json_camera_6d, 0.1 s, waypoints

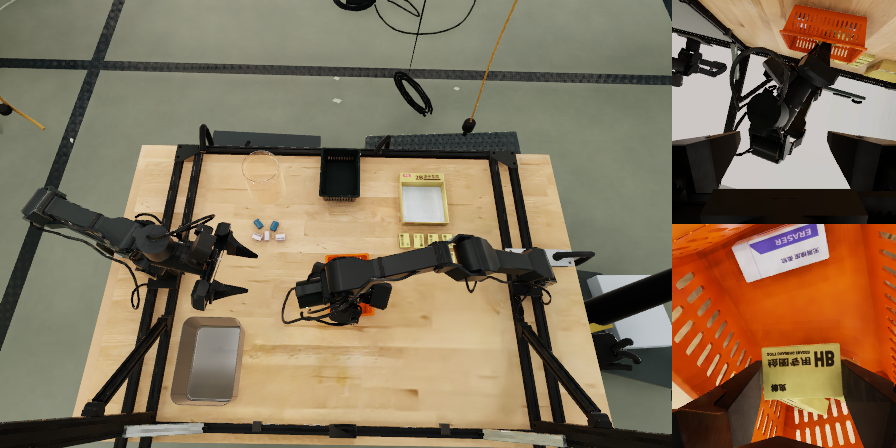R 40 149 985, 10 13 99, -95 -28 14, 40. L -185 102 836, 96 24 12, 12 -78 62, 80. Camera 1009, 0 -40 -92
{"right": {"position": [0.040, 0.149, 0.985], "rotation": [-0.291, 0.952, -0.099, -0.951, -0.276, 0.138], "gripper": 0.040}, "left": {"position": [-0.185, 0.102, 0.836], "rotation": [-0.245, 0.580, 0.777, 0.115, -0.778, 0.617], "gripper": 0.080}}

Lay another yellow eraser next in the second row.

{"right": {"position": [0.040, 0.142, 0.968], "rotation": [-0.287, 0.953, -0.095, -0.951, -0.272, 0.147], "gripper": 0.000}, "left": {"position": [-0.185, 0.101, 0.836], "rotation": [-0.252, 0.578, 0.776, 0.102, -0.782, 0.615], "gripper": 0.080}}
